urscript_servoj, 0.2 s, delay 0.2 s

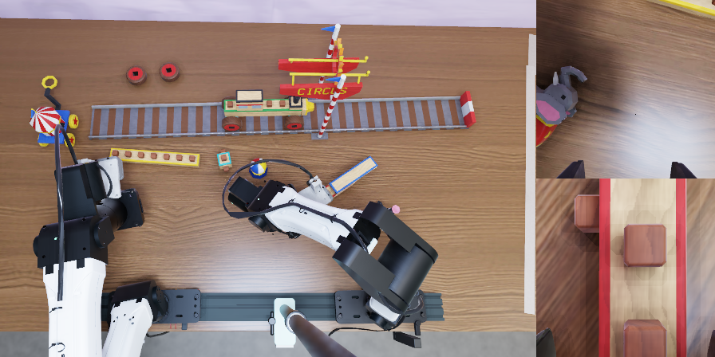R joints 53 108 60 -53 27 112, 221 -79 36, 27 -41 -87, -83 -56 0, 60. L joints 10 52 46 -59 0 0, 204 290 170, 42 7 -91, 19 -98 2, 39. Camera 40 21 912, 28 -2 -96, 0 -100 2
servoj([0.9226, 1.8893, 1.0470, -0.9203, 0.4755, 1.9596]) # right
rq_move(95) # right
servoj([0.1761, 0.9120, 0.7976, -1.0318, 0.0062, 0.0001]) # left
rq_move(151) # left

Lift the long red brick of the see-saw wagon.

servoj([0.9258, 1.8881, 1.0252, -0.9097, 0.4836, 1.9591]) # right
rq_move(98) # right
rq_move(152) # left
